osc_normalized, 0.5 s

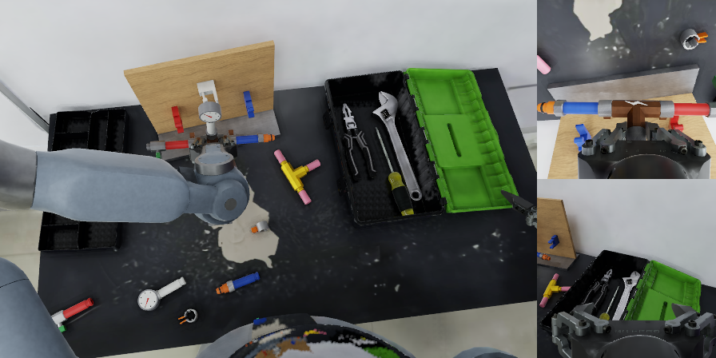R 298 -455 279, 76 31 -58, 37 -93 -1, 103. L 514 90 132, 69 7 -72, -1 100 9, 25. Camera 111 15 940, 34 -4 -94, -12 -99 0

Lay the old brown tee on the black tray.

[0.000, 0.000, 0.000, 0.000, 0.000, 0.000, -1.00, -0.187, 0.210, 0.079, 0.322, 0.102, -0.459, 1.00]
